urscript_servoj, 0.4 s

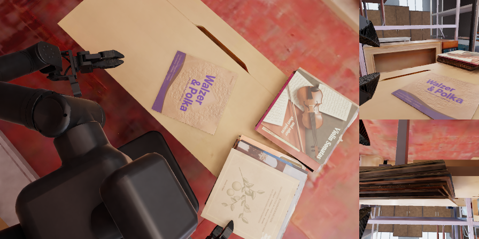R joints 24 -23 13 -58 81 -12 -50, 245 -280 25, 91 32 -27, 25 10 96, 95. L joints 70 41 27 -85 -62 -30 52, 155 491 223, 93 -25 -26, -25 7 -97, 45. Camera 160 29 1232, 7 14 -99, 88 -47 0
servoj([0.4199, -0.4100, 0.2224, -1.0162, 1.4143, -0.2019, -0.8660]) # right
rq_move(0) # right
servoj([1.2301, 0.7231, 0.4732, -1.4821, -1.0766, -0.5162, 0.9130]) # left
rq_move(133) # left

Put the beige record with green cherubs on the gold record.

servoj([0.4701, -0.4271, 0.2088, -1.0661, 1.4019, -0.1996, -0.8580]) # right
rq_move(53) # right
rq_move(134) # left
